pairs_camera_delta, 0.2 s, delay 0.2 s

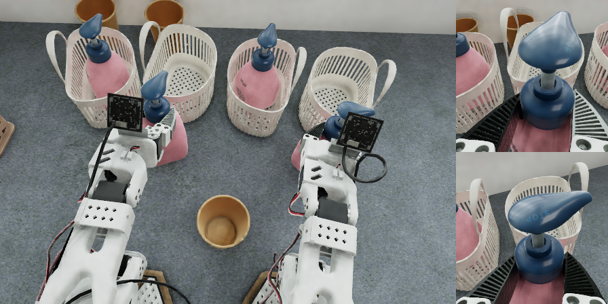R 154 -31 475, 22 -65 73, 96 26 -6, 35. L -103 -57 473, 9 -67 73, 99 15 1, 35. Camera 553, 6 -42 -90

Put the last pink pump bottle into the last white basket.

R: position x=-3 y=-46 z=-74 rotation rx=+1.6 ry=-0.2 rz=-1.3 grip=-12 | L: position x=+17 y=-42 z=-73 rotation rx=+0.8 ry=+1.2 rz=+2.4 grip=-12
